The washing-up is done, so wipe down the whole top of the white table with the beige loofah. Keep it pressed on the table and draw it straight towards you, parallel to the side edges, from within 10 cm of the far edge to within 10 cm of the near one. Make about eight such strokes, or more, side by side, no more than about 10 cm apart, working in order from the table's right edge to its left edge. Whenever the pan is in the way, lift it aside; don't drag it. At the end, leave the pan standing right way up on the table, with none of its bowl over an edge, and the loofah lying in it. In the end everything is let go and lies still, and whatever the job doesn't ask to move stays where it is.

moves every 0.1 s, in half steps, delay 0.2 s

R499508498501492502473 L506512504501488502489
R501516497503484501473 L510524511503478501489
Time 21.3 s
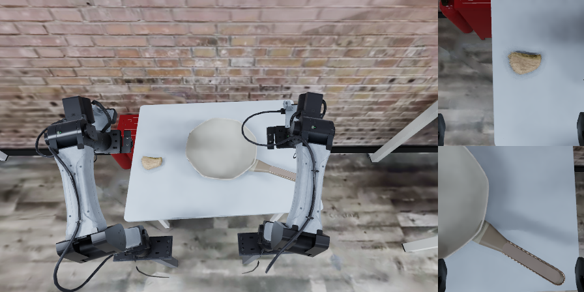C560 R557665355499587548600499505098 L418665349499589545600499504098

R501526496505470503487 L518538517506460504495
R496526495509458503500 L520542516509444508500
R491528492512448504500 L520548514511432507500
R487528494515440506500 L512552517511422509500
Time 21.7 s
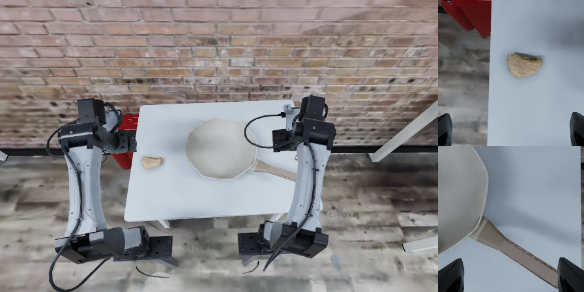C560 R558670355495589546599501510072 L422672353494590544599500512087

R485530494516436505500 L508552518511418509500
R484530495518434504500 L508552523514414510500
R484530495519434506500 L507556527514414510500
R486530496521434506500 L508558529516414511500
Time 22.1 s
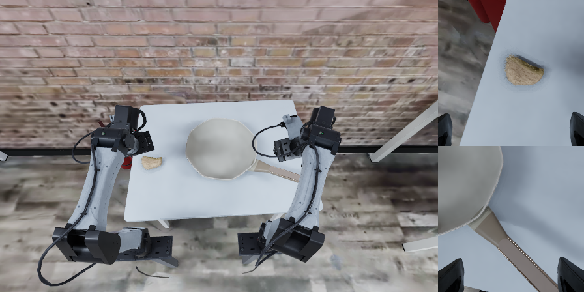C560 R559678353480588544594504533072 L428682355478588541591504541087

R487534500519432506500 L508554531519416513500
R487540500517432507500 L511554532522416514500
R487542498517434507500 L515554531523418513500
R488540496517436507500 L518544534525420513500
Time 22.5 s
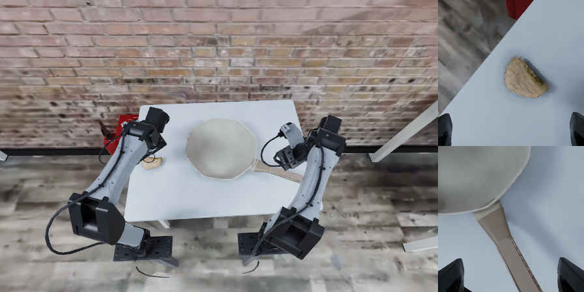C560 R559685351465585540581505559072 L432695359459586529569509572087

R490534495517440507500 L522532539531424511500
R492530496517444507500 L523530543531428511500
R493524498517454507500 L521522537528440509500
R494516500516464505500 L517516532526452508500
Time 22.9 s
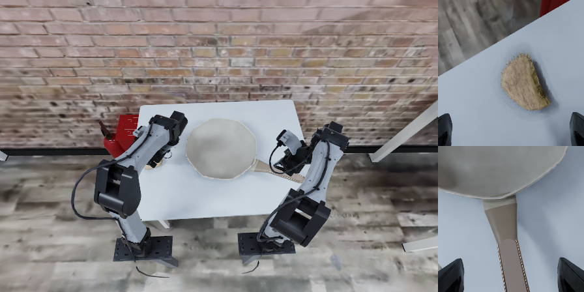C560 R559693350452582531560506580072 L435707362444582512538512592087

R494506500512476504500 L511500526523470505500
R494500502510486505500 L507490521520482504500
R494498502506494504500 L505484515514492504500
R494496502504496505500 L504484513510496505500
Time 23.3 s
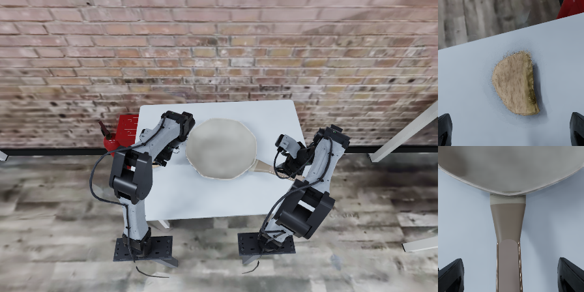C560 R559696350446580526546502589072 L437712365440580504515507599087

R494496502504498505500 L504484513508500504500
R494496502504498505500 L505486515508500504500
R496498501 L504490511505502503500
L500494506
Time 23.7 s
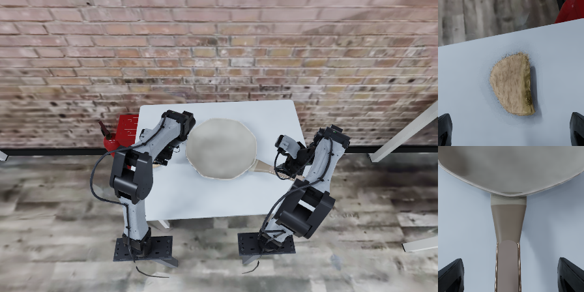C560 R559696350445580526544501590072 L438711365439579505512503599087

hold
hold
hold
hold
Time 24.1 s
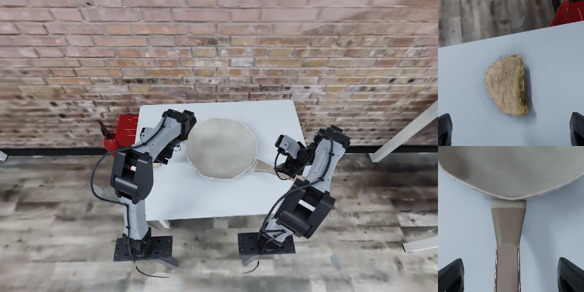C560 R558696350444578527544500590072 L438710366438578507513501599087

hold
R494524502 L489526498500498500500
R489548504 L475550496500494500500
R484572503 L454584490496490501500
R480580504500504500500 L436606479492488503500
R480570503 L434602478491490503500
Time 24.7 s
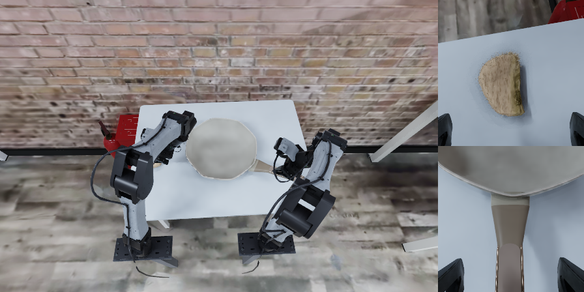C560 R558702350444578526544501590072 L437713368439579509512498599087

R484556501 L439588476489494504500
R489544504 L449568481491498503500
R491542505 L452562482492500503500
R493528504 L465542482492500503500
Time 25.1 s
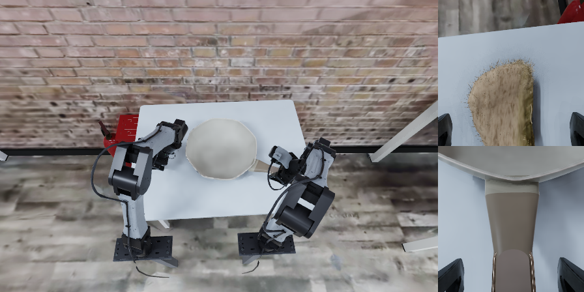C560 R556714349444578527545501589072 L429728367438579505506498600087

R493512504 L477526480490500501500
R496502506 L486514484492500501500
R496502506 L487512485
R496502506 L487512487
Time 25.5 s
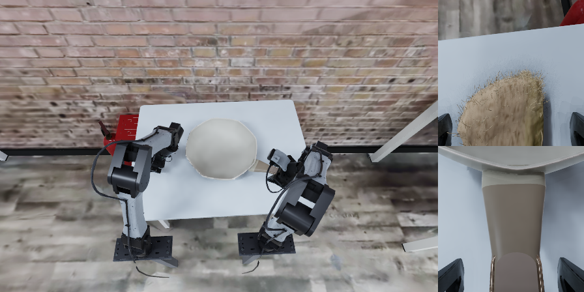C560 R555718349444578527545502589072 L425733367438578504506500600087

R496502506 L487512487
R497502505 L489512487
R499500503 L495508491
L499504496
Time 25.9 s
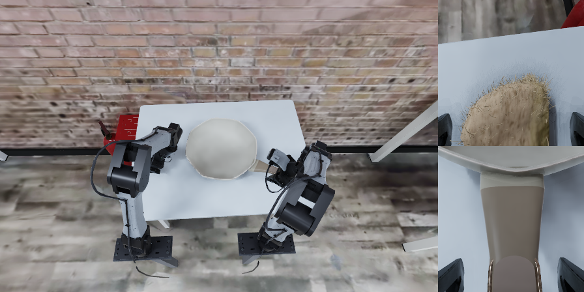C560 R555719350444578527545501589072 L424734366438578503506501600087

hold
hold
hold
R500500500499500498460 L500500500500500500460
R500500500499500498460 L500500500500500500460
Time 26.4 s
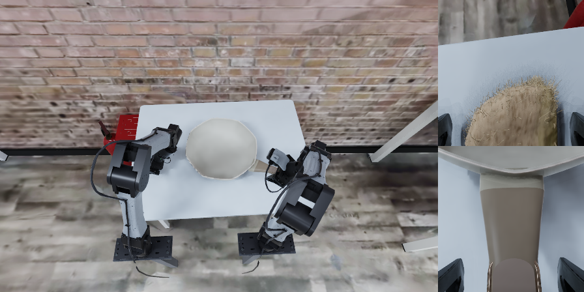C560 R555719350444578527545502589072 L424734365438578502506502600087

R502500499499500498464 L500500500500500500468
R502500499500500500482 L500500500500500500485
R502500499500500500484 L500500500500500500486
R502500499500500500484 L500500500500500500486
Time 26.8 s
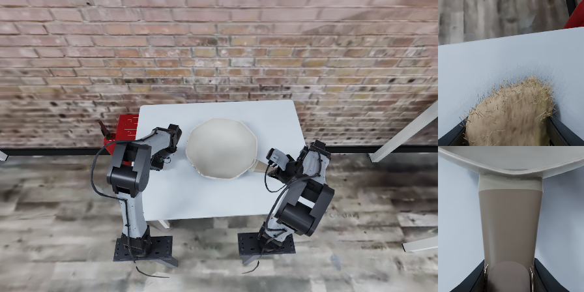C560 R555719350444578527545501589031 L424734365438578502506502600049

R502500499500500500484 L500500500500500500486
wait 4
R492478513510500509490 L499474492
R481458525520500516490 L497450486
R471432539532500527490 L491420473502516499490
R460406551542500537490 L489392472509534497490
R453380560553500545490 L485398467509552497490
R445354569563498555490 L483422470506564500490
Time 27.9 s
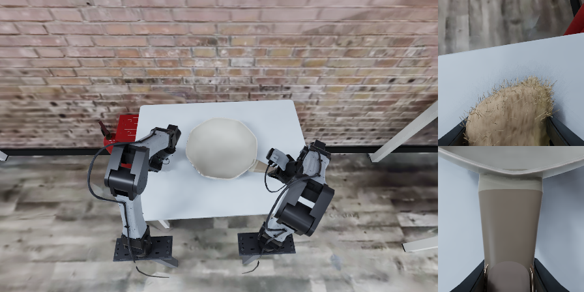C560 R555719350444578527545501589031 L423730361438578502509505599049

R427310567569500559490 L482452464495572504490
R412266565574502564490 L482464460490578508490
R388236550572502562490 L485468463489580506490
R366224535565498562490 L490472463491582503490
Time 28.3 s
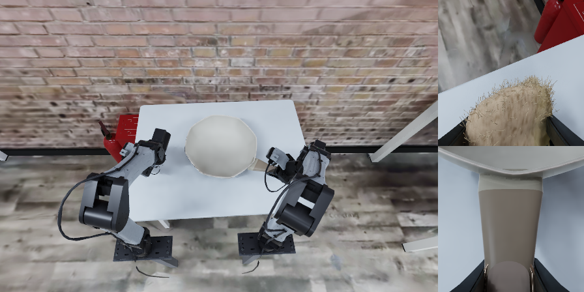C560 R553716351442576530546499589031 L419719356443578525537497593049

R351254516554494560490 L495474466491584503490
R346288499542492556490 L499478466491588503490
R353320495536496549490 L505480471492590503490
R361342488528500545490 L509480472494592502490
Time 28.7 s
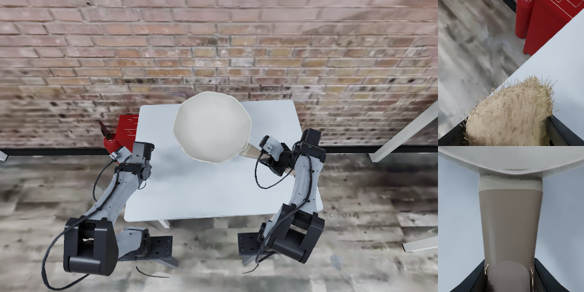C560 R541695355441568544550488586031 L415715349454578542567499574049

R367360481521506544490 L514480474498594501490
R375374479515510544490 L520478477500596500490
R387378485514518542490 L526480477499594498490
R399372494517526543490 L532478481503594497490
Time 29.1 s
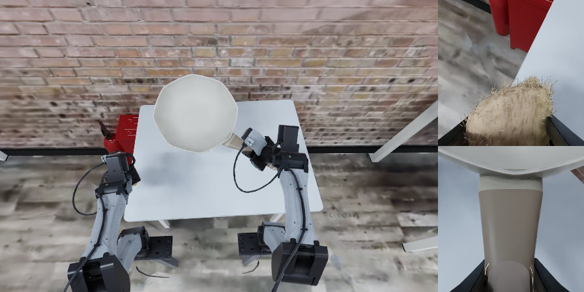C560 R524684356442562553555482582031 L410713342470579553588502547049

R410364503519534544490 L533472493509582497490
R419356510522538545490 L532458506516572499490
R424352517525544549490 L527454518519552500490
R425348527525548549490 L520454523520536502490
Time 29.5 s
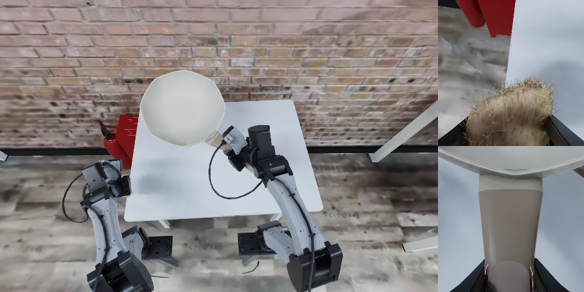C560 R509683355446563556566490575031 L410715335492584554599500515049

R420346538525552551490 L518458521518522502490
R420338544525558551490 L513460519515514501490
R412324551530566551490 L510462518513510500490
R406304559536572556490 L508462516513508500490
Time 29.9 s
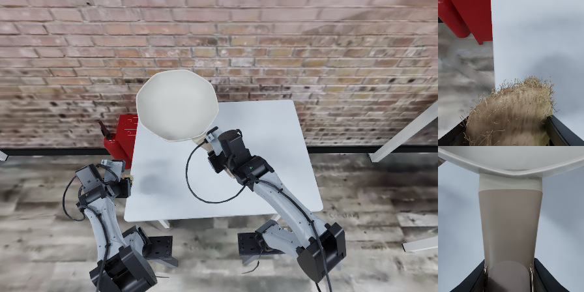C560 R495686354454566560578498563031 L412714336501582557600500499049

R405290562542574556490 L507468515511506501490
R411290562544578555490 L506480506506504500490
R425302559545576552490 L505490503
R437314557546572550490 L501496502
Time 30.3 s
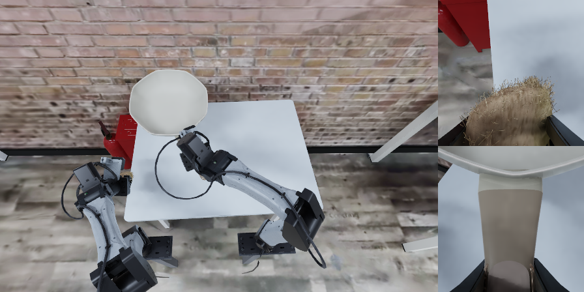C560 R475686356466568565589501545031 L412710338502580560600500496049

R459334554547564545490
R472346554549558540490
R488362551550550536490
R496374552551544533490
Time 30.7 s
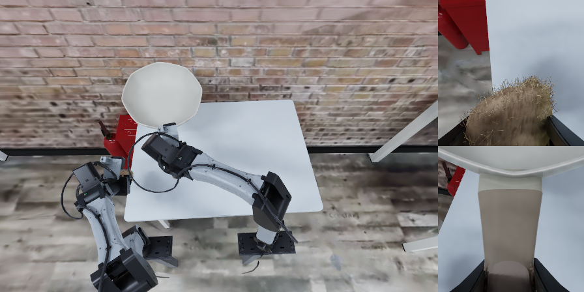C560 R458685359476567571596506527031 L413709338503579561600500496049

R502386550550540530490
R504398549549536526490
R514404542544532517490
R522412535540528512490
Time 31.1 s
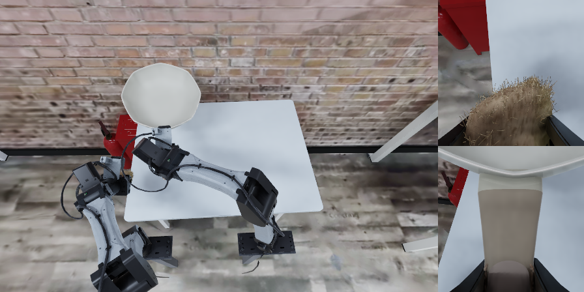C560 R452690361477564573597511520031 L413709338503579561600500496049

R525412532537526509490
R521410531535524509490
R517404530535522511490
R517404530537520509490
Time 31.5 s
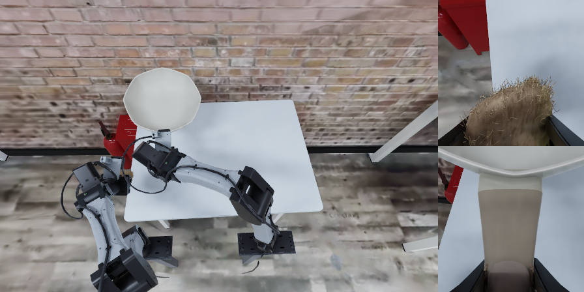C560 R451697361479566572598510519031 L413709338503579561600500496049

R517406532537520509490
R517408532536520507490
R515410533536520507490
R515410533536518507490
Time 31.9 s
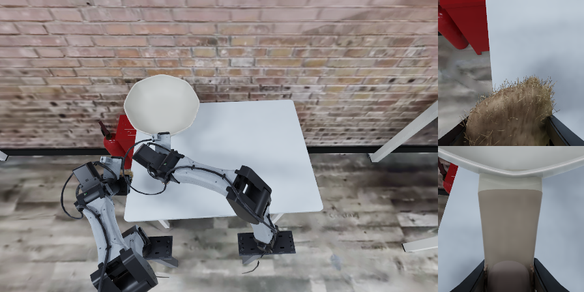C560 R450702360479570568597509521031 L413709338503579561600500496049

R513412533536518507490
R513414533536518507490
R512420534534516506490
R509426533533516504490
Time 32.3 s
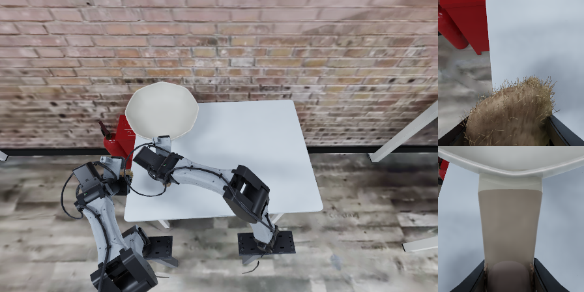C560 R450707358480574564597507522031 L413709338503579561600500496049

R508438531530514501490
R508450529527512499490
R508462525525510498490
R505470521523508499490
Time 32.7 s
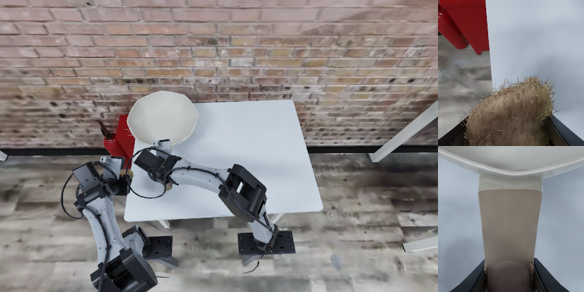C560 R451713356481578559597505524031 L413709338503579561600500496049

R504478520516506499490
R506500511511504496490
R507506508507504496490
R508512504504504494490
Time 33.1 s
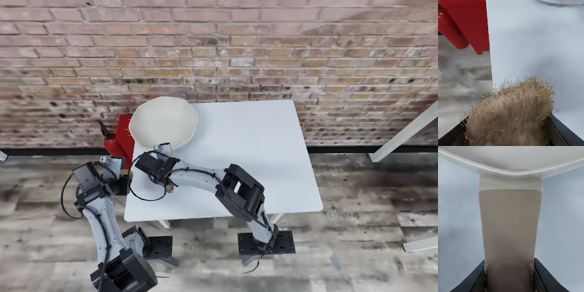C560 R452717355483580558597502526031 L413709338503579561600500496049

R506506506505504496490
R506502506505504496490
R506500506505504496490
R506500506505504496490
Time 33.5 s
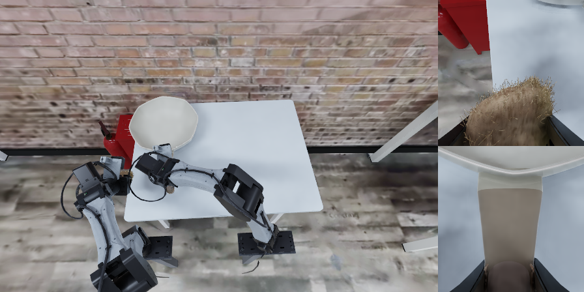C560 R452718355484580558597501525031 L413709338503579561600500496049

R506500506505504496490
R506500506505504496490
R506500506505504496490
R506500504506502498490
R506500506506502498490
R506500504505502496490
R506500506
R506500506
R506500506
R506500506
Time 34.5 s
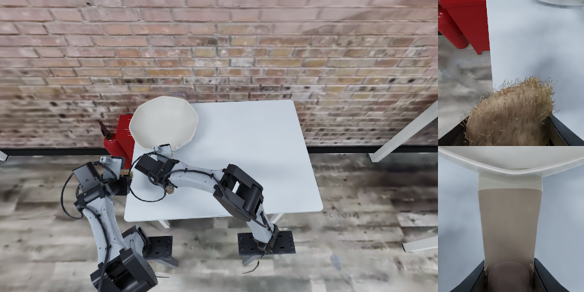C560 R451718354484579559597501525031 L413709338503579561600500496049

R506498504503502497540
R503498503501500497540
R499502498498498501540
R492504490493496504519
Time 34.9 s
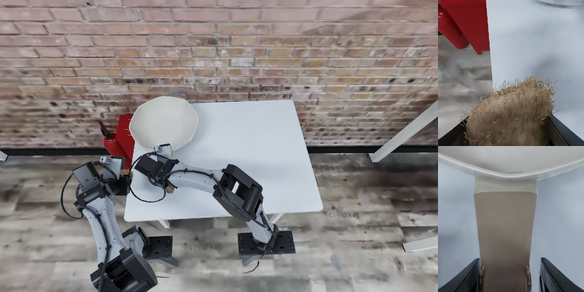C560 R453718356487577562597498523057 L413709338503579561600500496049

R490504489491496505510
R489502491491496505500
R489500491493496504500
R491500492493496504500
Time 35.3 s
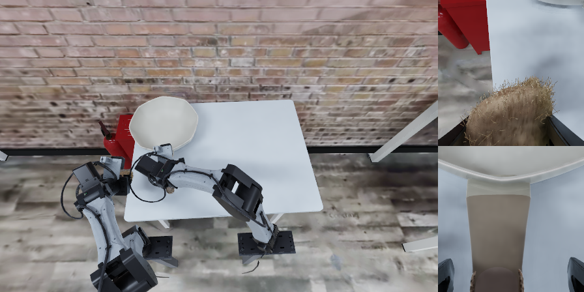C560 R453718356488577563597496523087 L413709338503579561600500496049

R492498496495498504500
R494468496
R497438497
R496382499504500507500
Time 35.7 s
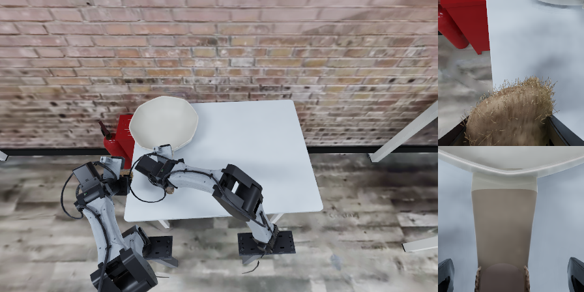C560 R453719355487579559597497524087 L413709338503579561600500496049

R494336502508502512500
R545344514512508517500
R596366527513512521500
R650416532511516515500 L524482509
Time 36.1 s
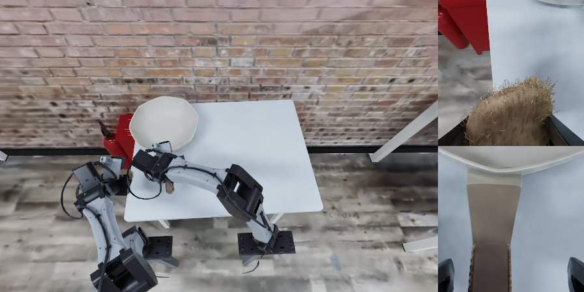C560 R456709353492583556597493525087 L413709338503579561600500496049

R675464532508518506500 L547464520
R673492526506514500500 L581440534502500499490
R670496523504512499500 L601426542499494498490
R668492523506510500500 L619436546499488496490
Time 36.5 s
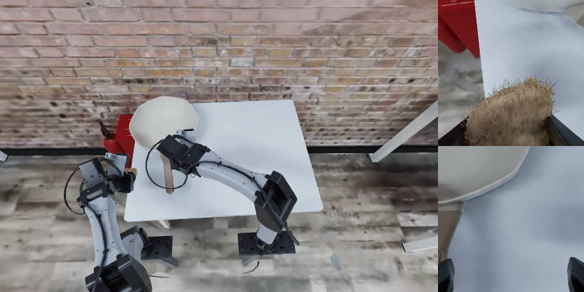C560 R479698358492580560599499515087 L419706341505579561600501490049

R668490523507510502500 L623454551497482497490
R666494522506508500500 L627488552495476497490
R663498521504506499500 L625502559497474499490
R661502520504504499500 L626514561498474501490
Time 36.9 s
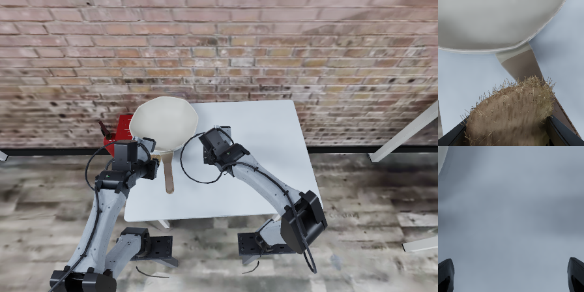C560 R510698362499580561600500502087 L444694350512578561598500480049

R658502518504502499500 L629510562503476501490
R643502517504498499500 L631522563504480501490
R628502516504494499500 L631536562504482501490
R592500511504492499500 L620566555503484501490
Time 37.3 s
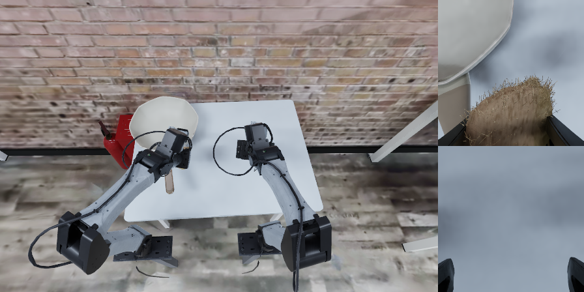C560 R540700366506580560599501490087 L471697360511580559598500481049

R566500509504490499500 L614590550503488501490
R528502507504488499500 L596604540503490501490
R509500508504490499500 L583608533501492504490
R496498506504492499500 L552590523501492504490
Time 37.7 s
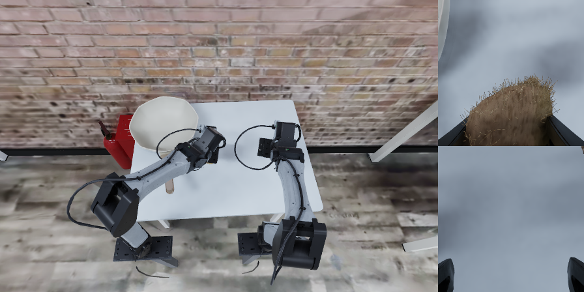C560 R558700368507579561599501487087 L494709369510579560599500483049

R499498504 L530572515501492504490
L509558508503492503490
R501498504 L501554504503494503490
L493560498500496506490
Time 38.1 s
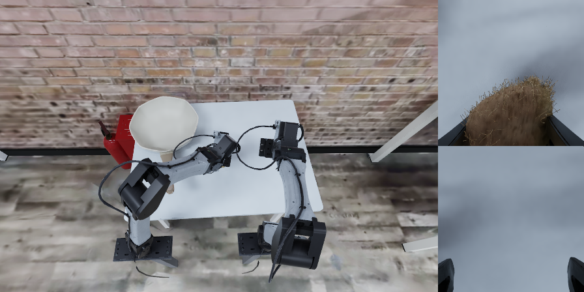C560 R558700369505579561600501491087 L504723373510580560599499485049

L482572489497496509490
L477566482495496510490
L475552481493496511490
L478536484495496510490
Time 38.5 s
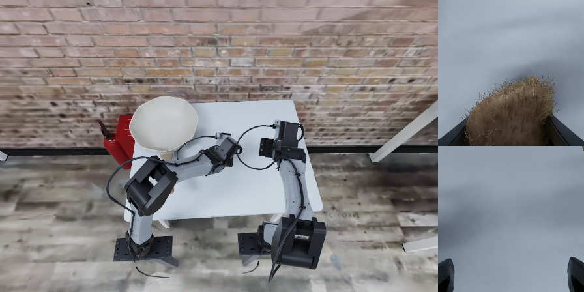C560 R558700369505578562600501492087 L507728376511577562599497485049

L480530486496496508490
L480530486497498509490
L480530486497498509490
L484526489496498508490
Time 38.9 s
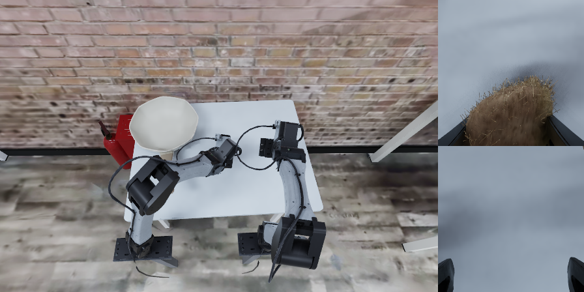C560 R558700369505578562600501492087 L506730375510578562599498486049

L489516493
L494508496
hold
hold
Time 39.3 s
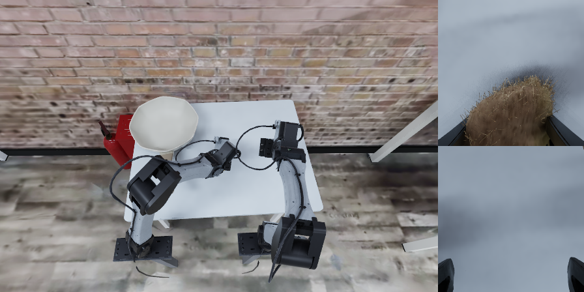C560 R558700369505578562600501492087 L504733374507579561599501487049

hold
hold
L502500499500500500533
L500500500500500500533
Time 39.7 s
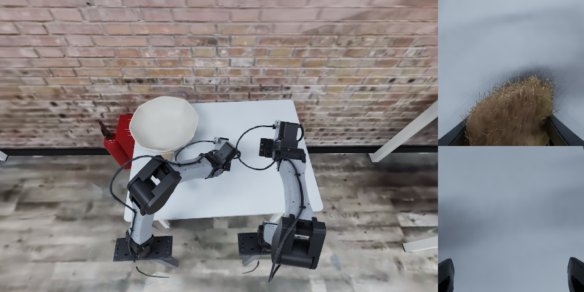C560 R558700369505578562600501492087 L504734373507579561599501487049

L500500500500500500520
hold
hold
hold
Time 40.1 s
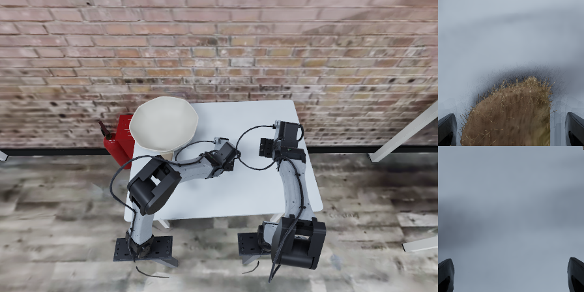C560 R558700369505578562600501492087 L504734373507579561599501487080

L499472496
L499444492
L499390485
L510328492509500490500
L486294496518488483500
L451300491519478481500
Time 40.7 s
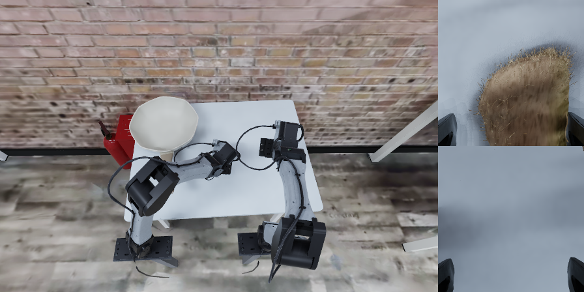C560 R558700369505578562600501492087 L500732368501584554599508486080

R470504493 L402344478514468485500
R439508487 L376374476511462488500
R391514478500504500500 L351408470509460490500
R366518471500508500500 L337438456506460494500
